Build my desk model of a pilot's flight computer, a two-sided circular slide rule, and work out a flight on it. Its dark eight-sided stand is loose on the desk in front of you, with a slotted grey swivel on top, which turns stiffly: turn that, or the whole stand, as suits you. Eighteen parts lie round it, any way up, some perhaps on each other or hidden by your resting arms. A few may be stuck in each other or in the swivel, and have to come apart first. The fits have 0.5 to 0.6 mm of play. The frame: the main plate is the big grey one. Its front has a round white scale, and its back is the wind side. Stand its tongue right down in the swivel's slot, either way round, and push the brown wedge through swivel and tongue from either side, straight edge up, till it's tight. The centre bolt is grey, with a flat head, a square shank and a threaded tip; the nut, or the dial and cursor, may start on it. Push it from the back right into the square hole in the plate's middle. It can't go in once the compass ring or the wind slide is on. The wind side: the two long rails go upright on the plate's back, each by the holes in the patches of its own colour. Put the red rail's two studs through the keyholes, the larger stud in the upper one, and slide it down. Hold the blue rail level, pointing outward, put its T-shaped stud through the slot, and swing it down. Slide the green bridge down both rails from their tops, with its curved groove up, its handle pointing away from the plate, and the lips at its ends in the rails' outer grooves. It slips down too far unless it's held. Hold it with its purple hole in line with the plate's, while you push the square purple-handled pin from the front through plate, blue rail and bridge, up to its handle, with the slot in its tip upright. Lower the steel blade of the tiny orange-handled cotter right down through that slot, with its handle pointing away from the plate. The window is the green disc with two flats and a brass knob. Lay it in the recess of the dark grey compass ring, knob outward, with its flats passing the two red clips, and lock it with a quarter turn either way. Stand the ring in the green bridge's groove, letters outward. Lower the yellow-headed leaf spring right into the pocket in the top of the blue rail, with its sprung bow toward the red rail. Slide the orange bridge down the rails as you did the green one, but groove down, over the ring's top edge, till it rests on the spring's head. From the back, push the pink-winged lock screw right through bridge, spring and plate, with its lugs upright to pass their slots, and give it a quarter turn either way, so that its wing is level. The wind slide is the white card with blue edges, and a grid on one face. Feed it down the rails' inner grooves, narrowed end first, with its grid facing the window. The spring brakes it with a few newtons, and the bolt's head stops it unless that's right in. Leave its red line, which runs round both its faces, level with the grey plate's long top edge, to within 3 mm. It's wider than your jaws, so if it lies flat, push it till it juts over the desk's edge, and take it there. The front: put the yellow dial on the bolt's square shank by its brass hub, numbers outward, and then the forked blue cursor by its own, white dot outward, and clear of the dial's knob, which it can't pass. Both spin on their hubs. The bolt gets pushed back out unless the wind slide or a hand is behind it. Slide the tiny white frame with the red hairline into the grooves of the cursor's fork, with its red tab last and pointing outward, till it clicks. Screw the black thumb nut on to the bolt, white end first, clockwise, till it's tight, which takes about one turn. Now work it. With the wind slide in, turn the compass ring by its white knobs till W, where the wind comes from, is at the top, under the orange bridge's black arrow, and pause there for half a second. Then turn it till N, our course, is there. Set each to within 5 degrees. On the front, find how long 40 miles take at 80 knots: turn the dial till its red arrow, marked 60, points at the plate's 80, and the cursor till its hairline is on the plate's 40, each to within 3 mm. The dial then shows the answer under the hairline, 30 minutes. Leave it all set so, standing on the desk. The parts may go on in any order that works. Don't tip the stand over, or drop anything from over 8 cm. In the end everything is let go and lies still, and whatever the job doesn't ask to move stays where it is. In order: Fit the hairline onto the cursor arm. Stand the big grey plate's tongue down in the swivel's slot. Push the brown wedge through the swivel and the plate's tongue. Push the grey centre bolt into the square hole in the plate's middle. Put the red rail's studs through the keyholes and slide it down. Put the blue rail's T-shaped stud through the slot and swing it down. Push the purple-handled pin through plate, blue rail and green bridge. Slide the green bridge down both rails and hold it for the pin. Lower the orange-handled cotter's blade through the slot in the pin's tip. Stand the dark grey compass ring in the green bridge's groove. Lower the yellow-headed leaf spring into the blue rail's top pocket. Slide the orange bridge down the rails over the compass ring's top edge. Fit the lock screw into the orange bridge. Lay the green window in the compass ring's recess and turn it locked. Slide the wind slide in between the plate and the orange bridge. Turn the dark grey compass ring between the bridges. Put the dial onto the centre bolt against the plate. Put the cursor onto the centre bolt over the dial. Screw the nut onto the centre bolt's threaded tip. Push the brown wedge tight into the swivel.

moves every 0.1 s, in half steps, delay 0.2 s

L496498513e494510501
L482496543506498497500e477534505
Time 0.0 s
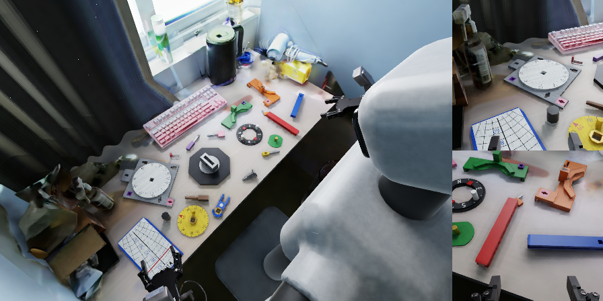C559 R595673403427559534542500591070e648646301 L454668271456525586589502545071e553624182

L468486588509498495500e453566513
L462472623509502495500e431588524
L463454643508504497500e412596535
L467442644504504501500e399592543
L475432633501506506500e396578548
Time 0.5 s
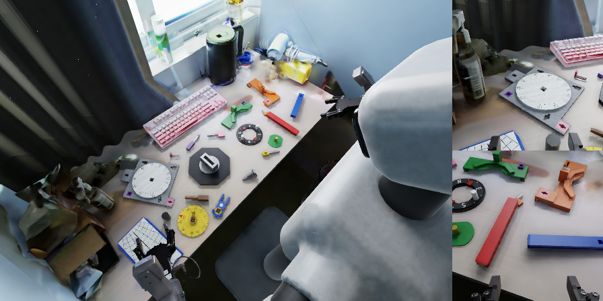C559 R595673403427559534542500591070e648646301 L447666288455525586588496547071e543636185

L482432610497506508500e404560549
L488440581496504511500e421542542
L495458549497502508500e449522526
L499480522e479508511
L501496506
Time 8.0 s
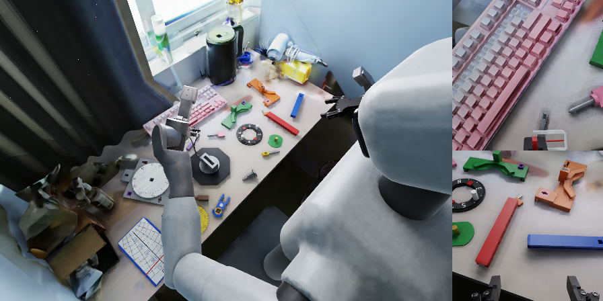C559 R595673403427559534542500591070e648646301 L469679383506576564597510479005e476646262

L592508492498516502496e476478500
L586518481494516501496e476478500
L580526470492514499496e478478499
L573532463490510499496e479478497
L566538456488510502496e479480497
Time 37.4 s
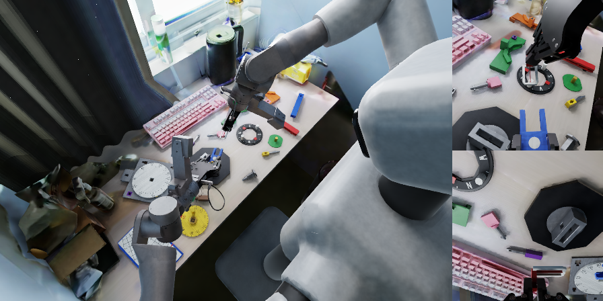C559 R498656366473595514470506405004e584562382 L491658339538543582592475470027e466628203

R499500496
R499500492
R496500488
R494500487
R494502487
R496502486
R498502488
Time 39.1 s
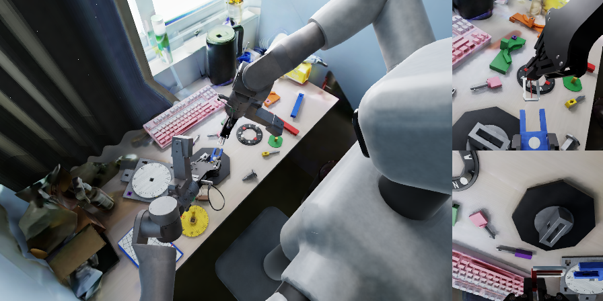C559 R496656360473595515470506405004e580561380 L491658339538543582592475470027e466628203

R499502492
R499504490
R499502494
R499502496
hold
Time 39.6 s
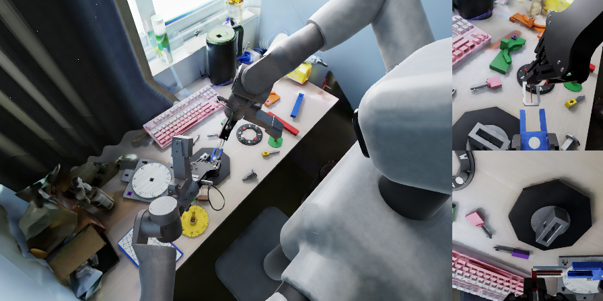C559 R496656358473595515470506405004e579560380 L491658339538543582592475470027e466628203

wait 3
R500502502500498498496
R499500504501496496496
R498500502
R498500498
R497500494
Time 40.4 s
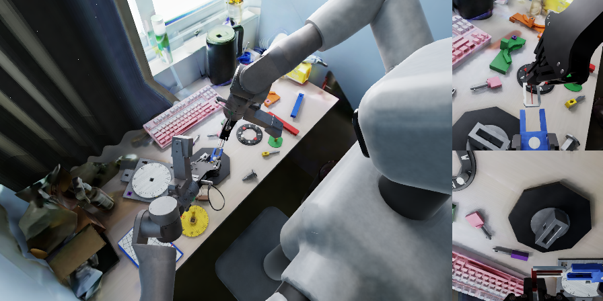C559 R495657358475596515472507404004e578560379 L491658339538543582592475470027e466628203

R497500494
R497500494
R497500494
R497502492
R497502492
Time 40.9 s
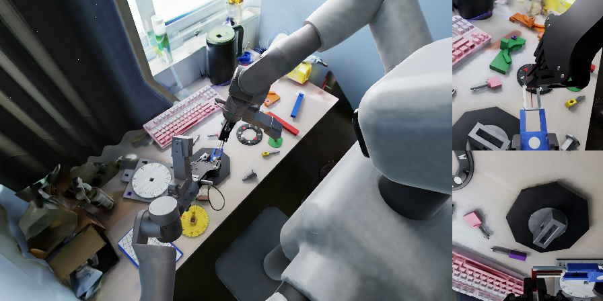C559 R495657357475596515472507404004e577560379 L491658339538543582592475470027e466628203

R499500494
R499500494
R499500494
hold
hold
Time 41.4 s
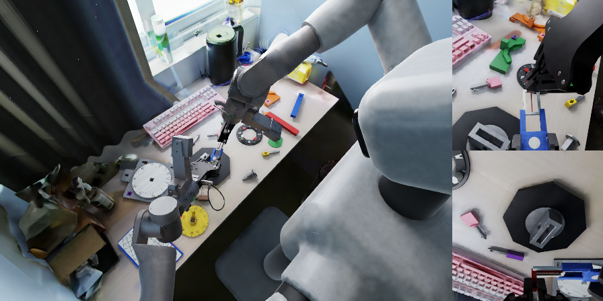C559 R495657355475596515472507404004e576560378 L491658339538543582592475470027e466628203

hold
R500500498
R499502494
R497502490
R496502488
R499502490
R499502492
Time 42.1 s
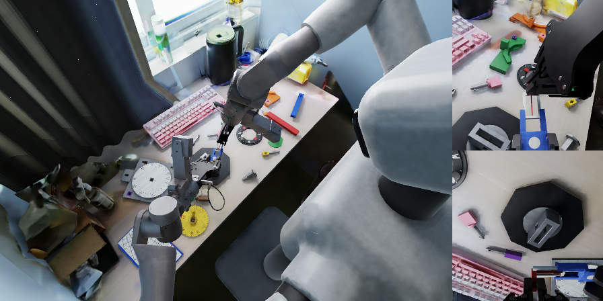C559 R494657354475596515472507404004e575560378 L491658339538543582592475470027e466628203

R499500494
R499500492
R497502490
R496502488
R496502488
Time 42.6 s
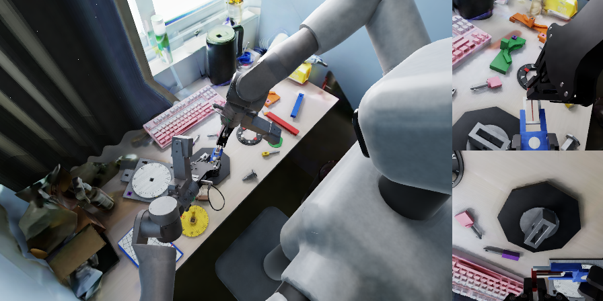C559 R494657352475596515472508404004e574560377 L491658339538543582592475470027e466628203

R496500486
R496500488
R496500484
R495500482
R495500481
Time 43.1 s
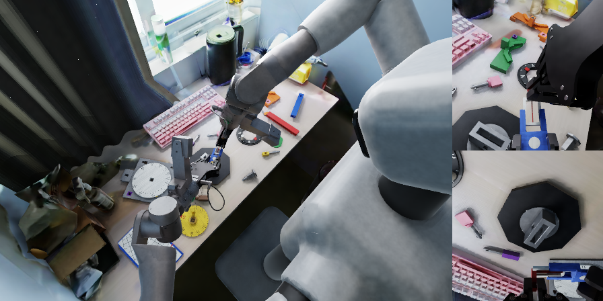C559 R493657352475596516472509405004e573560377 L490658339538543582592475470027e466628203

R495500481
R495500479494496501496
R497500480494496501496 L502498502
R497500480 L502498502
R497500480 L502496502
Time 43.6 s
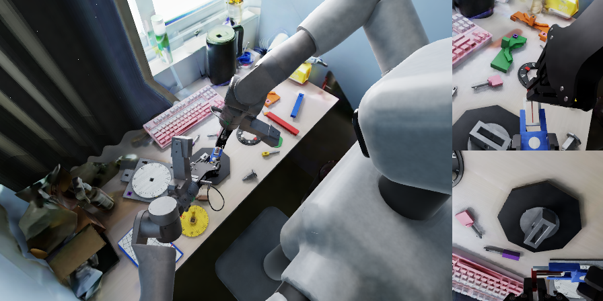C559 R493657352475595517472510405004e572560376 L490658339538544582592475470027e466628203

R497500480 L502496502
R497500482 L504496501
R501500490 L502498502
R501500494
R501500494
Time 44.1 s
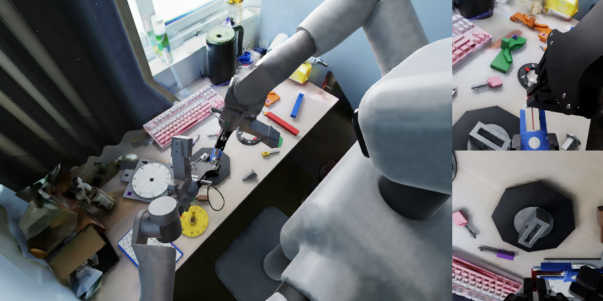C559 R493657350475596515473508404004e572560376 L490658339538543582592475470027e466628203

R501500494
R501500494
R501500494
R499500494
R499500494
R501500494
R501500494
R499500494
R500500498
R500500500
R500500500498500500514
R500500498498500500506
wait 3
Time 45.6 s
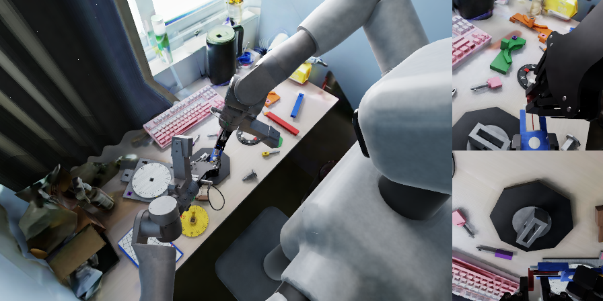C559 R493657349474596514473507404011e572560376 L490658339538543582592475470027e466628203

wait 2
R502494502
R504486499
R504480499
R504478497
R500484500
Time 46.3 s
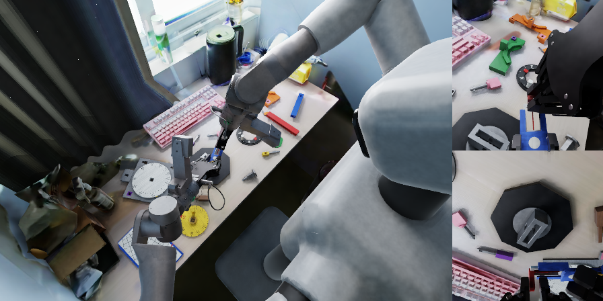C559 R493656349475596513473506404010e573559376 L491657339539543582592475469027e466628203

R498492500
R498496502
R498496502
R499496504
R499496504
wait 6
L498512498e502500498
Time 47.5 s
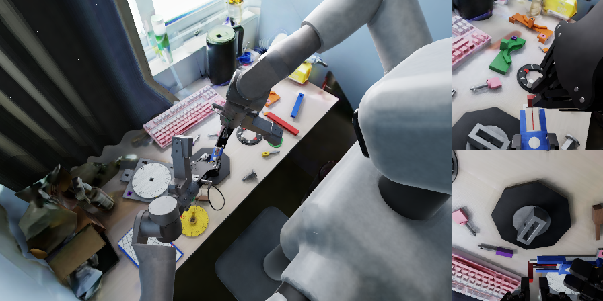C559 R494654349475596513473506404010e574558376 L491658339539543582592475470027e466628203

L489540496503498506490e507502491
L487578484506498513490e515504482
L499608466505502518490e522504472
L518624447505508518490e524502470
L540624431505514518490e524498468
L559616421502518514490e524496470
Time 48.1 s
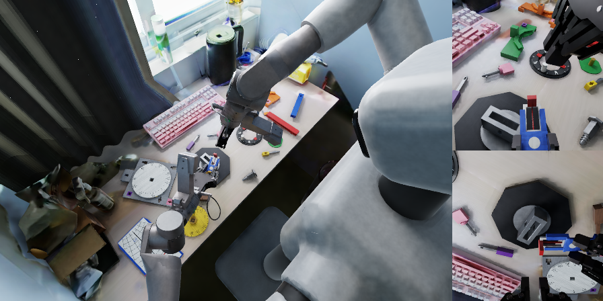C559 R494654349475596514473506404010e574558376 L488676335533542584594491467027e469628199

L564590426501518510490e519496475
L547556447501512504490e512498484
L521522477e505498493
L505506493
hold
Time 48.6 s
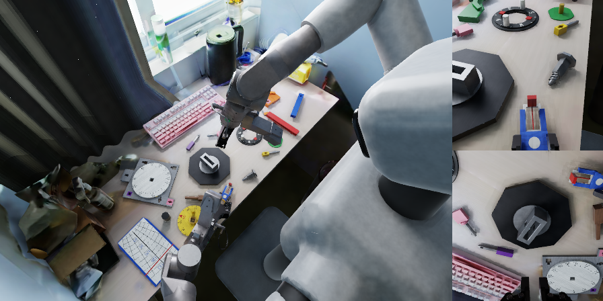C559 R494654349475596514473506404010e574558376 L499694321539544581590500457027e473628194

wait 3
L502502500
L502504500
L502508500
L504510501
L504508501
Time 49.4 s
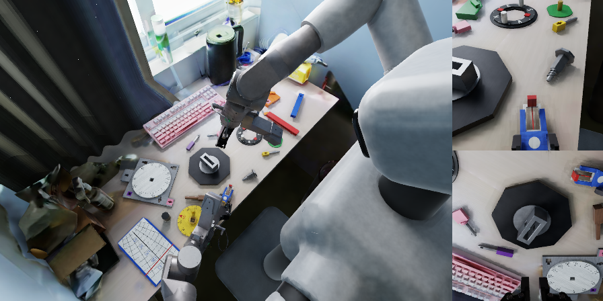C559 R494654349475596514473506404010e574558376 L499696320539544581590500457027e473628194

L504506501
L502506502
L502502502
hold
L502498502
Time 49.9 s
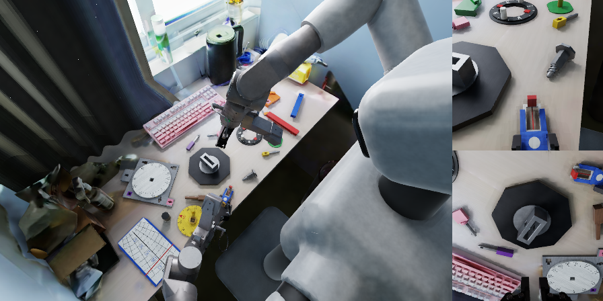C559 R494654349475596514473506404010e574558376 L499698320539544581590500457027e474629194

hold
L502498502
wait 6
L500500500500500500514
L500500500500500500510
L500500500500500500507
hold
hold
hold
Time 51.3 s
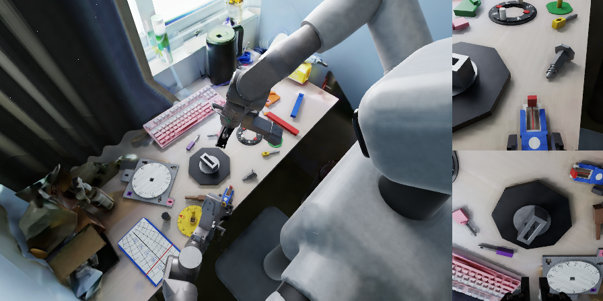C559 R494654349475596514473506404010e574558376 L499698320539543581590500457036e474629194

L500494500
L500488498
L497486496
L495486495
L495492497
L498498498
hold
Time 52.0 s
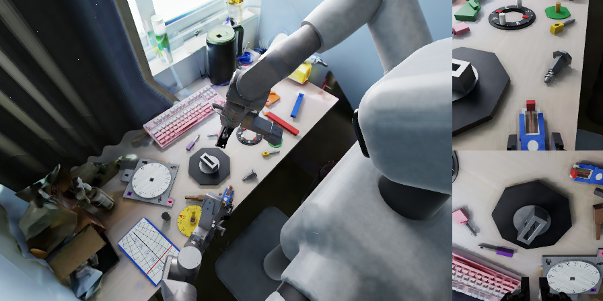C559 R494654349475596514473506404010e574558376 L500695320540543581590500456036e473628194

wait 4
L498498502500502502500e498500502
L497490508503508504500e493502509
L496482517507516507500e486502516
L492474525510522511500e479504525
L490468530508528513500e473502534
L484462531509532517500e468498541
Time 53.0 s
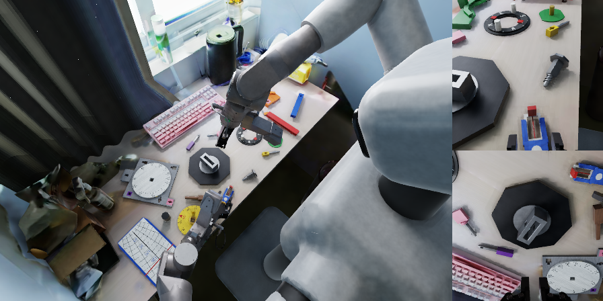C559 R494654349475596514473506404010e574558376 L499692321544543579586504449036e471627196

L478458530509536523500e464494544
L472456526508538527500e463490548
L463456524506538529500e461482550
L454456517503538532500e459476553
L445456510499536533500e461468550
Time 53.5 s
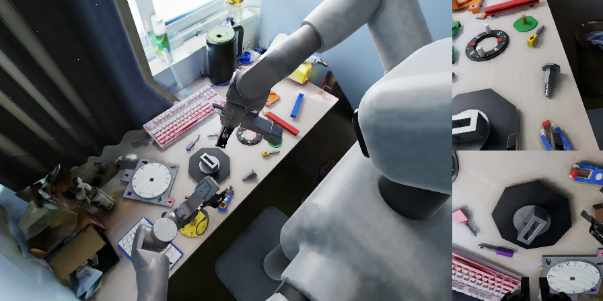C559 R494654349475596514473507404010e574558376 L495683327560548564563521426036e463626206

L438456507497534535500e463464548
L434458504495530535500e468460543
L435456499494524531500e473460536
L437458497494520529500e478462530
L445466496496516525500e483466525
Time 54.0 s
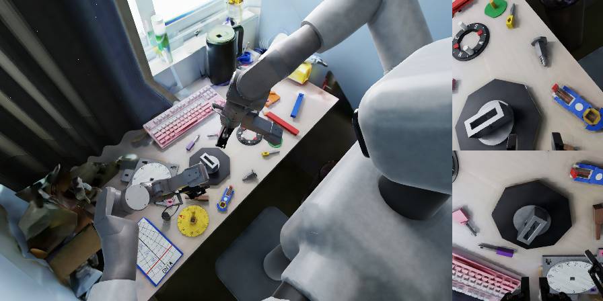C559 R494654349475596514473507404010e574558376 L482673327560568543530531410036e454618217

L457472498497512519500e488474518
L473484498496506511500e494484511
L490492501e497494507
hold
hold
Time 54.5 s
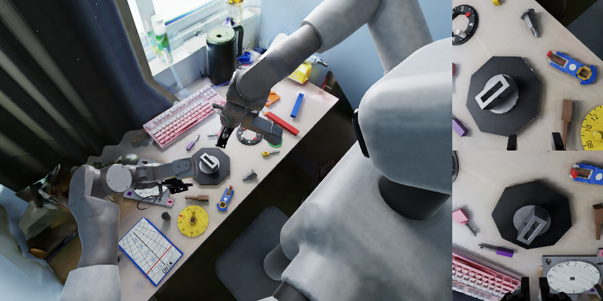C559 R494654349475596514473507404010e574558376 L471667325552578534515531406036e451611222

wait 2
L492508503501500504500e499500504
L470526515500502512500e497504519
L443546527497502523500e494508539
L419564538493504531500e493508560
L399572543490506540500e493506574
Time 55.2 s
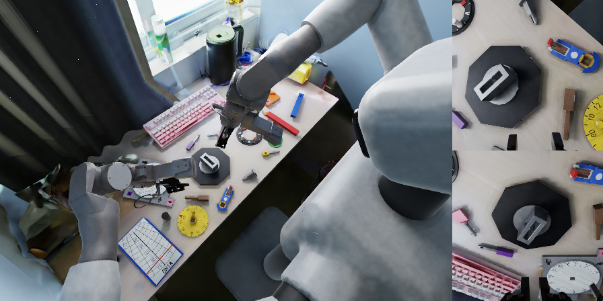C559 R494654349475596514473507404010e574558376 L466671327546582533512531406036e450611225

L385572543487508546500e496504583
L377564540485510551500e501500587
L374552537483512551500e505496588
L377534530481512551500e511494587
L386516525481512547500e514490579
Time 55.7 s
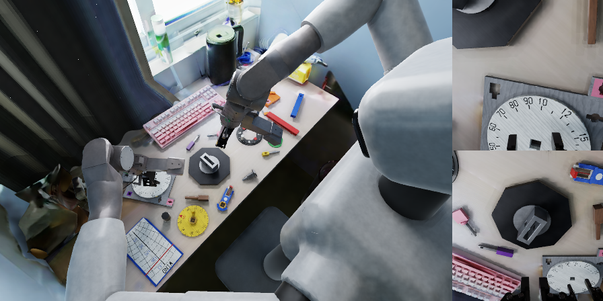C559 R494654349475596514473507404010e574558376 L437689337510597520494521402036e450613244

L406500520482510541500e514490569
L427492515485508533500e512490551
L459492510490506518500e509494531
L484496504497502507500e504496512
hold
